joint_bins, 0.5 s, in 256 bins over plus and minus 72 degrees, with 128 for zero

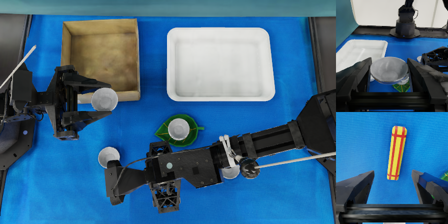R joints 14 33 -13 1 70 4, -120 13 54, -1 0 -100, 99 16 0, 56. L joints 6 -25 75 0 -50 0, 31 138 211, 10 -99 0, -99 -10 0, 53. Camera -167 5 798, 28 0 -96, 2 -100 0

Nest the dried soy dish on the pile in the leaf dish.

126 119 120 128 145 90 254 128 128 128 128 128 128 45
